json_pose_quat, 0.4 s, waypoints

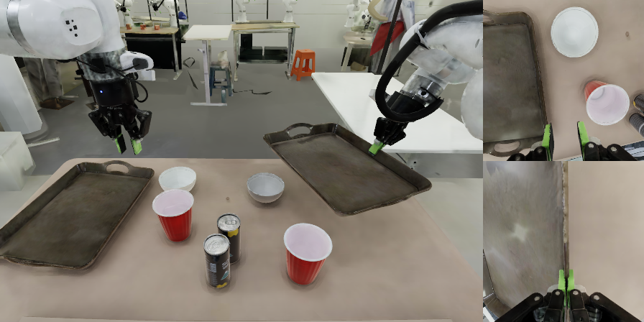R 607 -428 152, -21 49 -84, 33 -78 -54, 4. L 463 226 238, 0 -4 -100, -15 -99 4, 30. Camera -90 -35 569, 83 0 -55, 0 -100 1
{"right": {"position": [0.607, -0.428, 0.152], "rotation": [0.275, -0.941, -0.190, 0.058], "gripper": 0.004}, "left": {"position": [0.463, 0.226, 0.238], "rotation": [0.018, 0.997, -0.076, -0.001], "gripper": 0.030}}

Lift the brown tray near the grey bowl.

{"right": {"position": [0.590, -0.358, 0.178], "rotation": [0.276, -0.946, -0.164, 0.049], "gripper": 0.000}, "left": {"position": [0.469, 0.208, 0.236], "rotation": [0.086, 0.996, -0.037, 0.003]}}
